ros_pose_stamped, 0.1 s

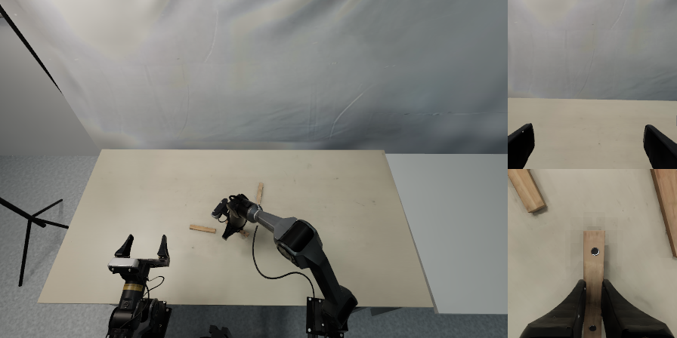R 304 27 36, 4 9 -99, 82 -58 -2, 16. L 186 290 236, 100 -3 -2, -3 -100 1, 100. Camera -99 -50 1043, 56 1 -83, 0 -100 -1
right_pose: {position: {x: 0.3036, y: 0.0270, z: 0.0365}, orientation: {x: -0.886, y: -0.460, z: -0.041, w: 0.030}}
right_gripper: {position: 0.0161}
left_pose: {position: {x: 0.1857, y: 0.2903, z: 0.2355}, orientation: {x: 0.713, y: -0.005, z: 0.701, w: 0.015}}
left_gripper: {position: 0.0998}

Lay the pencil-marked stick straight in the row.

right_pose: {position: {x: 0.3120, y: 0.0215, z: 0.0440}, orientation: {x: -0.971, y: -0.232, z: -0.054, w: 0.015}}
right_gripper: {position: 0.0006}
